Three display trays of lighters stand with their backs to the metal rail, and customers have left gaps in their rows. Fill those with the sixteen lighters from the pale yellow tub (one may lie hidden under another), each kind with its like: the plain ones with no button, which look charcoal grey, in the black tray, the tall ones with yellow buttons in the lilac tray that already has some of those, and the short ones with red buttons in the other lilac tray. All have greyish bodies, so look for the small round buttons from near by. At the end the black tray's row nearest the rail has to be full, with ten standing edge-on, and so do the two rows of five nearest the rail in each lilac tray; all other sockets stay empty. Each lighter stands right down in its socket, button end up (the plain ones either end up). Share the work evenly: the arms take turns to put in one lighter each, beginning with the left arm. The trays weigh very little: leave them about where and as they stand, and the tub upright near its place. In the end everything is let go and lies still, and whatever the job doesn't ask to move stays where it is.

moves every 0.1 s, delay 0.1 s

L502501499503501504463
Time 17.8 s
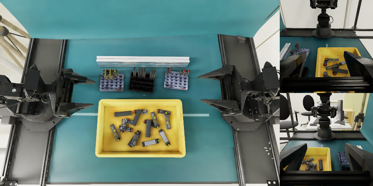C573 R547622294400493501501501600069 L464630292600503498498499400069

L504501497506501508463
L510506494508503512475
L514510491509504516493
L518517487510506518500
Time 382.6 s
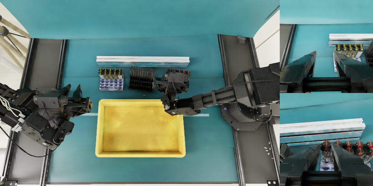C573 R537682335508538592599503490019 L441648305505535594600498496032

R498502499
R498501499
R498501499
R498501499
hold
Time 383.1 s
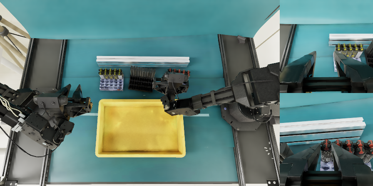C573 R537682335508537592599503490019 L441648305505535594600498496032

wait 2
R498499499
R500500499
hold
R500499500500500500514
R500499500500500500514
R500499500500500500510
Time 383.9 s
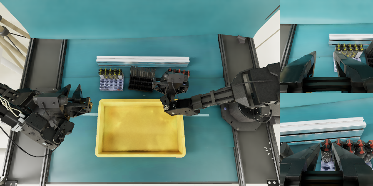C573 R537682335508538592599503490025 L441648305505535594600498496032

hold
R500489494
R500479488
R498460475
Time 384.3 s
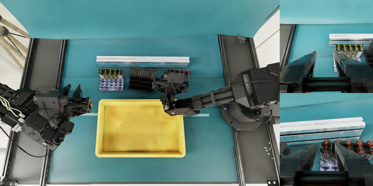C573 R537680334509537592599502489031 L441648305505535594600498496032

R496448465
R496446460
R497449458
R499467473
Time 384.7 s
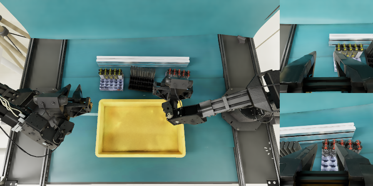C573 R536664321509537592599502490031 L441648305505535594600498496032

R500483488
R501493498
R500494501
R500494501
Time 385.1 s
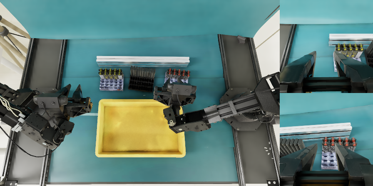C573 R536661318508537593599502490031 L441648305505535594600498496032

R500494501
R500496501
R500498501
hold
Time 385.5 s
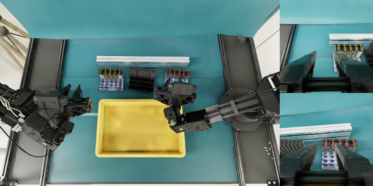C573 R536660318508537592599503490031 L441648305505535594600498496032

hold
hold
hold
hold
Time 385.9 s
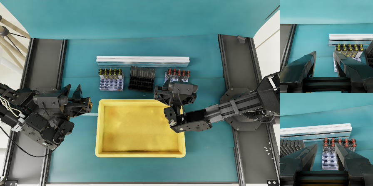C573 R536660318508537592599503490031 L441648305505535594600498496032

hold
hold
hold
hold
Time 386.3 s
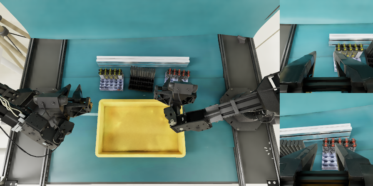C573 R536660318508537592599503490031 L441648305505535594600498496032

hold
hold
hold
hold
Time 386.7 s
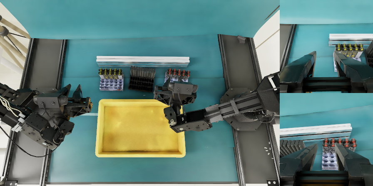C573 R536660318508537592599503490031 L441648305505535594600498496032

done
